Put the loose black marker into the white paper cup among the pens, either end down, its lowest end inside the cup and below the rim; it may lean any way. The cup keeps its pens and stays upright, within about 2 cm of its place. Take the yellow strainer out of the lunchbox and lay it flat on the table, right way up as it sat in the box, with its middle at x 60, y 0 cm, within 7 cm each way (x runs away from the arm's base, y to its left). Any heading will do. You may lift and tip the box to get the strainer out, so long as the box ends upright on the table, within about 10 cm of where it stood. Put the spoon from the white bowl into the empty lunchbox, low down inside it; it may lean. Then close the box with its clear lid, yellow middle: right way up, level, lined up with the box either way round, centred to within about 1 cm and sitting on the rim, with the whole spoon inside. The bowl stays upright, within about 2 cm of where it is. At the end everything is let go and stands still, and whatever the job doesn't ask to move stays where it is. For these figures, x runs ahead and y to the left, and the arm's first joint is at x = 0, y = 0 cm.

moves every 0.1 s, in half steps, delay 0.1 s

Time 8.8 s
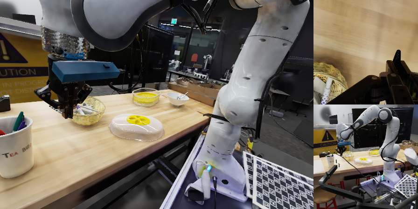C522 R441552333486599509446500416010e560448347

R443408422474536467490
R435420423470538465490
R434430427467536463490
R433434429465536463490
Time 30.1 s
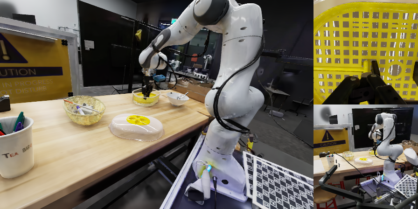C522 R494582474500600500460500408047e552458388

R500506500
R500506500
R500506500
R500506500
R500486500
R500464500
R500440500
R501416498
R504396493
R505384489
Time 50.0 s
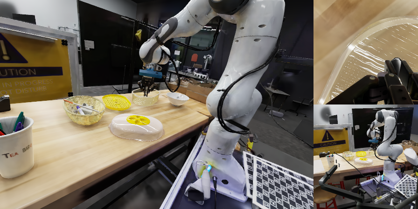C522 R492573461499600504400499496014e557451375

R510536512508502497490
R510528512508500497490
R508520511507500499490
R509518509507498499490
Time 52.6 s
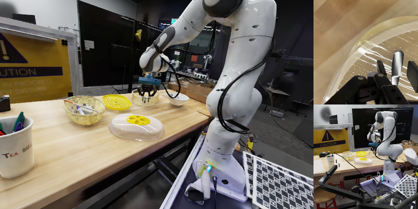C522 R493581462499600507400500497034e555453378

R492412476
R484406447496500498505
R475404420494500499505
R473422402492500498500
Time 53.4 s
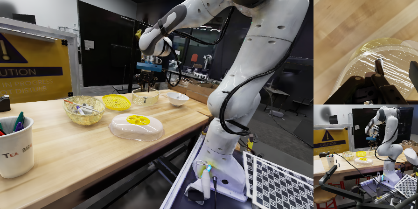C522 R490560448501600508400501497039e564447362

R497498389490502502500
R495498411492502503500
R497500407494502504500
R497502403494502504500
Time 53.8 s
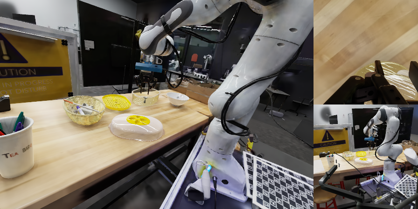C522 R491560436502600506400502497039e569446356

R496506391492500503500
R494504408494500504500
R495504406493502505500
R494504403493502505500
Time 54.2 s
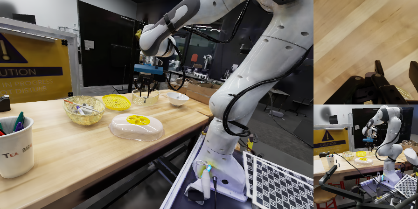C522 R492562424502600505400502497039e573446349

R494506394493502505500
R493504411496502504500
R493504410496502504500
R492504404496502504500
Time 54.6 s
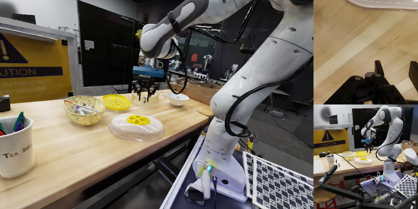C522 R492563411502600504400502497039e577447344

R490506394494502504500
R490504412496500504500
R491502411496500504500
R491502406493502505500
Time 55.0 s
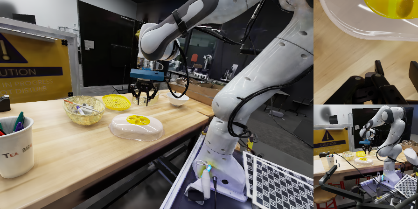C522 R492565399502600503400502497039e582448339

R489502396493502505500
R490500412494502504500
R491500420494502504500
R492500427494502504500
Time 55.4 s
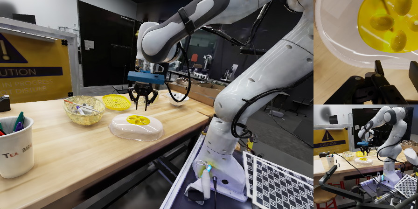C522 R492566388501600503400501497039e586449336

R490500430494502504500
R489498437495500502500
R490498448495500502500
R491504460494500504500
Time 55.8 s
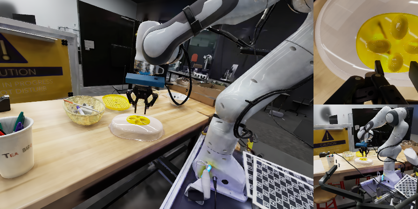C522 R491567381501600503400501497039e589450334

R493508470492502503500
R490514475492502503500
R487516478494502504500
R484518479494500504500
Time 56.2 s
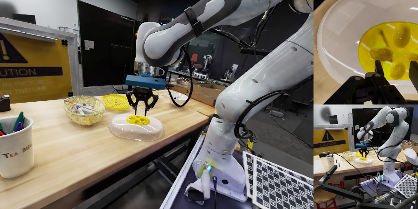C522 R492568379502600502400502498039e590450334

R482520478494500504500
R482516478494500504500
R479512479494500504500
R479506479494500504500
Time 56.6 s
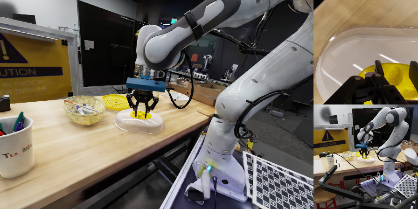C522 R493570379501600503400501497039e589450334

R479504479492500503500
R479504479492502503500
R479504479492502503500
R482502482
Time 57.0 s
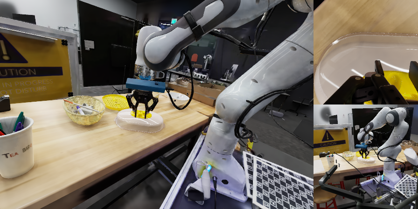C522 R492571378501600502400501498039e589450334

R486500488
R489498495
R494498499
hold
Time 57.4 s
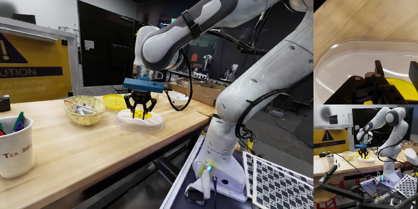C522 R490571376500600500400500498039e588449335

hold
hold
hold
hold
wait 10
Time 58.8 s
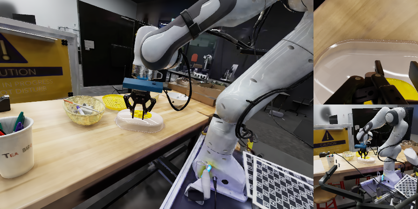C522 R490571376500600500400500498039e587449335

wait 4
R503480513
R501460525
R502448541
R503444553
R506462561
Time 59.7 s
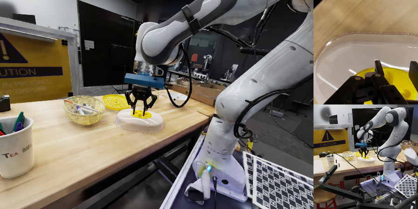C522 R490567379499600499400499499039e589450334

R510480565
R507494548
R506512541503498495500
R502522532503498495500
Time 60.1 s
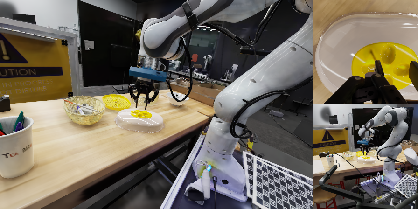C522 R492563387498600499400498499039e589450334

R500530531503498495500
R497526528
R495528524
R493528519
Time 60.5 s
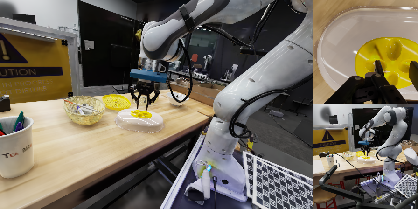C522 R493565389499600498400499499039e587449335

R494530517
R495530515
R496532513505498498500
R496530513505498498500
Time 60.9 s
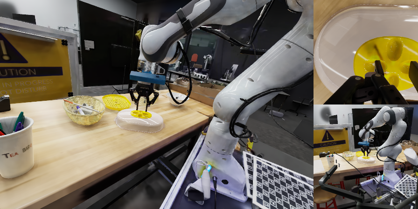C522 R492568390499600498400499499039e585448336

R496524512505498498500
R496518512505498498500
R496514512505498498500
R496512512505498498500
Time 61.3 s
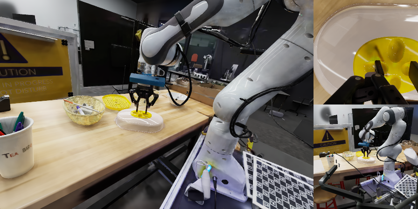C522 R492569390499600497400499500039e584448337

R496512512505498498500
R496512507
R497508505
R497504501
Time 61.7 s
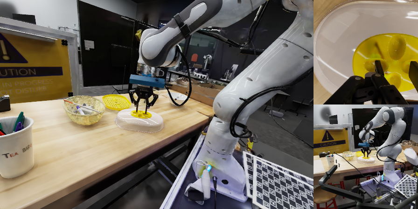C522 R492571391500600499400500498039e583448338

hold
hold
R498498499
R497498496
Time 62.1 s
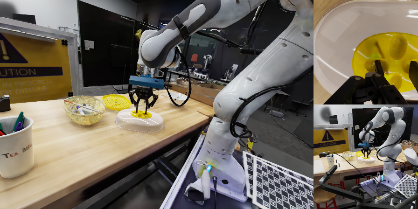C522 R492571392500600500400500498039e582448339

R497498496
R497498496
hold
hold
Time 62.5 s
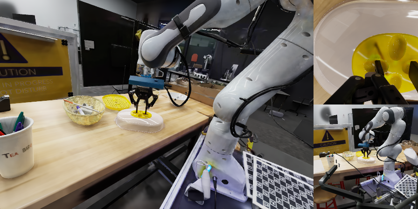C522 R492571391500600500400500499039e582448339

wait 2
R500504500500498500500
R500510500
R502516501500494500500
R502522501500494500500
R504522500500494500500
R504518500
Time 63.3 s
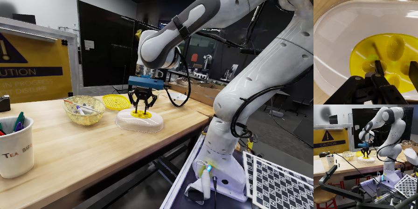C522 R491572391500600500400500498039e582448339

R504514500
R504510500
R504508500
R506508501
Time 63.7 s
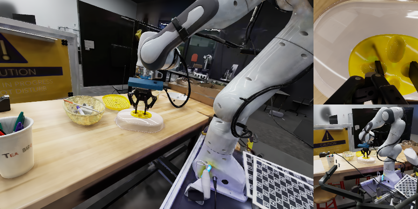C522 R491573391500600500400500498039e581447340

R506508501
R504506500
hold
R503502499
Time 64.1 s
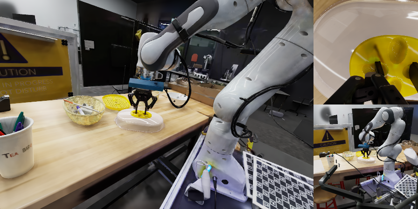C522 R491574391500600500400500496039e581447340

R503502499
R503502499
R503502499
R503502499
R503502499
R503502499
R503502499
R503502499
R503502499
R503502499498500499461
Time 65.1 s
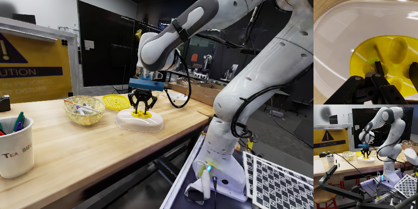C522 R491574391500600500400500496039e581447340

R503502499498500499461
R503502499498500499464
R503504499498500499473
R503504499498502499477
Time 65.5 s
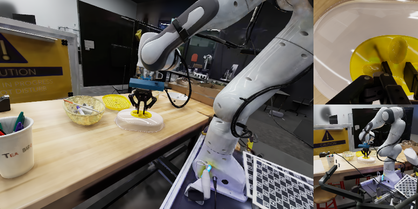C522 R492574391500600500400500495023e581447340

R503504499498502499477
R503504499498502499477
R501504498
R501504498
R501504498
R501504498
R510484503498492499490
R518466509498484499490
R526442524498468499490
R531418537500458500490
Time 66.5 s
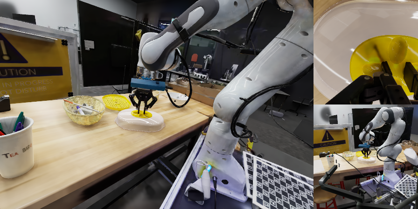C522 R493573392500600500401500490023e582448340

R522400560502450501490
R512390575504448502490
R500398585504452502490
R493412590502456501490
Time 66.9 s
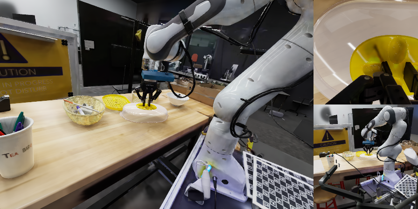C522 R497564400500600499406500465023e586448339

R490424593501460498490
R485438598502464496490
R482448603500468496490
R481454606500468496490
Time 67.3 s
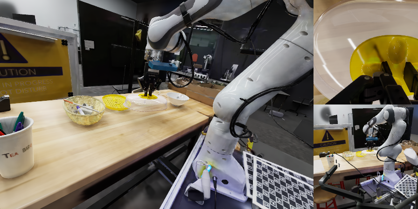C522 R496555412498600500416499446023e585448342

R481462587500476496490
R482464589500478496490
R482464594500476496490
R484462604500474496490
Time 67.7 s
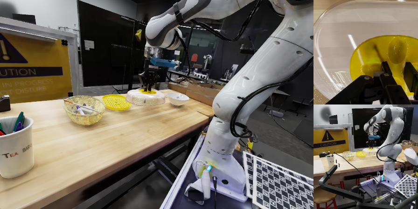C522 R495552424498600500424499435023e580446349

R487466589500480496490
R488468592502480496490
R488470597502476496490
R488470606502474496490
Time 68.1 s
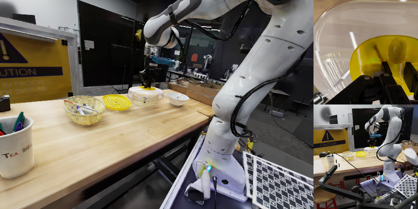C522 R494551436498600499433498426023e574446355

R490470589502480496490
R491474594502480496490
R490474598502478496490
R491474607502474496490
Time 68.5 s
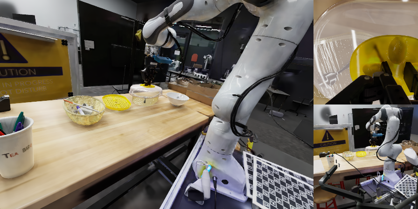C522 R493550448498600500442499419023e568447362

R491474589500480496490
R491476585500480496490
R490478578500482496490
R489476572501484498490
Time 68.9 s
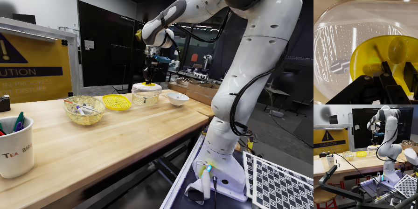C522 R494550460499600500452500412023e563448368

R489476566501486498490
R489476557500488500490
R489474544500492500490
R488476537497494501490
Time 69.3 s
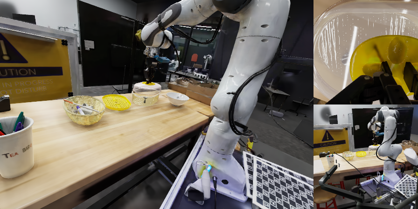C522 R494551468500600501459501409023e559450373

R488478530
R488480530499496502490
R488480528
R487480527499496502490
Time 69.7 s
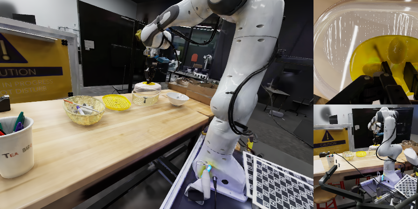C522 R494552471501600500463501407023e557451375

R487480527
R487478522
R485476517
R485474513
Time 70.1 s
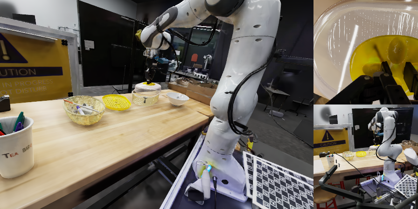C522 R495553473502600500465501406023e556452377

R486472511
R486472511
R486472511
R487476509
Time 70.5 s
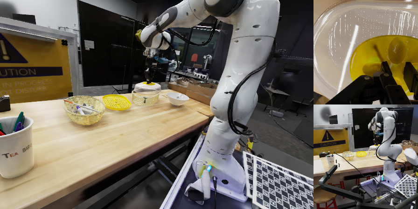C522 R494552474501600500465501406023e556452377

R493484505
R496494503
hold
hold
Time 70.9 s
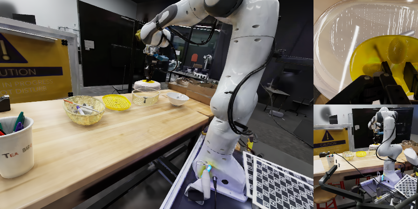C522 R493549475500600500464500407023e556452377

hold
hold
hold
hold
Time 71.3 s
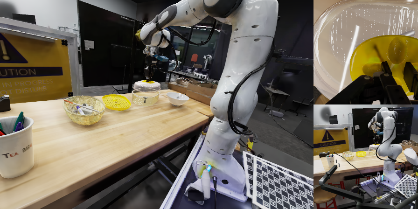C522 R493550475501600500464500407023e555452378

R499508497
R500516496
R502522496
R502526496
R501526498
R500526500
R500526500
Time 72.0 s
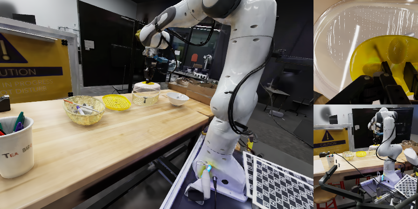C522 R493552474502600499464499407023e554453378

R500522500
R500516500
R500510500
R500508500
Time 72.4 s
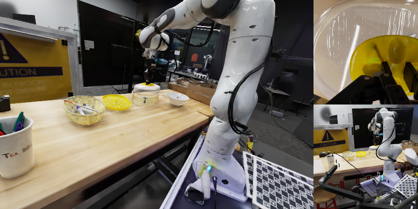C522 R493555474502600498464499407023e554453379

R500506500
R501506498
R502502496
R502498496
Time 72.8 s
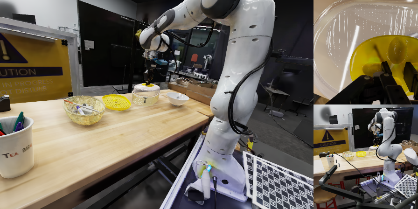C522 R493556475501600500464500407023e554453379

R502496496
R502494496
R502494496
R502496496
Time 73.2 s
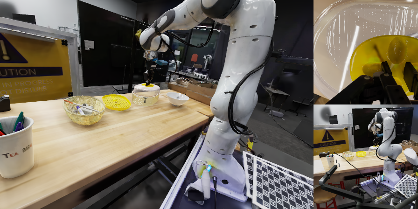C522 R493556475501600500464500407023e554453379

hold
hold
hold
hold
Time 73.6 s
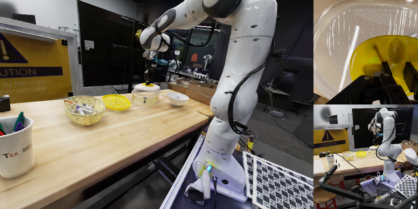C522 R493555474500600500464500407023e555453378

hold
R499506502
R499512502
R499510502
R498508504
R498506504500502500517
R496504504500502500517
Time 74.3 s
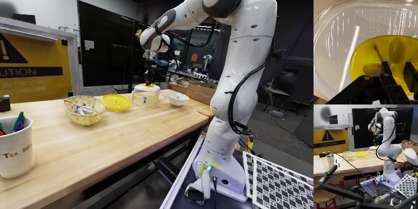C522 R493556474500600500464500407023e555453378

R497504505500502500517
R497504505500502500510
R498504504
R498504504
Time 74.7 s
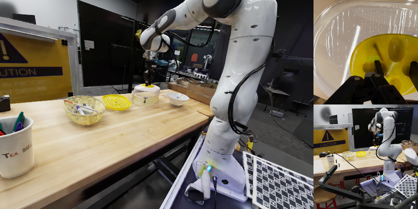C522 R493556474500600500464500407040e555453378

R498504504
R498504504
R498504504
R498504504
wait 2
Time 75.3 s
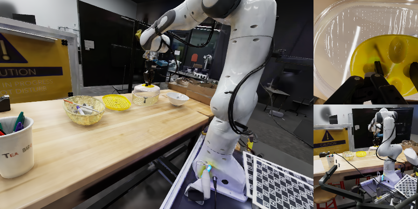C522 R493557474500600500464500407040e554453378

R496478503
R497456501
R500422500500500500540
R503394495498500499540
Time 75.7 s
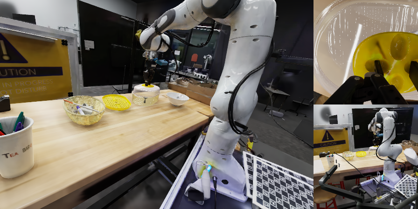C522 R492555475500600501463500407041e555453378

R507384490498500499540
R511384487499500497536
R513420487497500496527
R515454487497500496519
